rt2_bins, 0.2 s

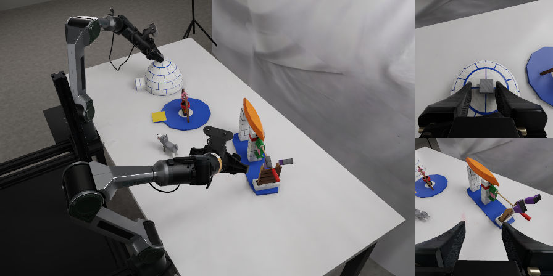R 290 -214 241, 68 46 -57, 57 -82 0, 54. L 411 515 143, 61 -19 -77, -29 -96 1, 36. Camera -127 -825 1009, 36 63 -69, 86 -50 0

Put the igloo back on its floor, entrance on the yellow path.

0 128 128 128 128 128 128 113 127 128 128 128 128 128 161
